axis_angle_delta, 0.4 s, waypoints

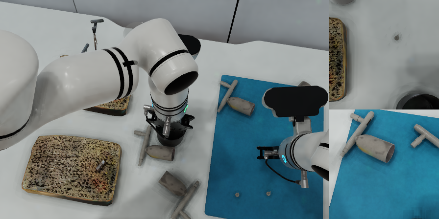R 410 -159 21, 31 6 -95, 18 -98 0, 2. L 417 57 51, 16 0 -99, 1 -100 0, 8. Camera 114 10 775, 42 8 -90, 19 -98 0

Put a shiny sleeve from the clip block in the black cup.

right position: -0.1 0.3 0.9; rotation: -0.75 0.46 0.47 0.1; gripper: 0.0
left position: -0.1 1.5 3.6; rotation: 0.55 -0.72 -0.42 1.1; gripper: 1.8
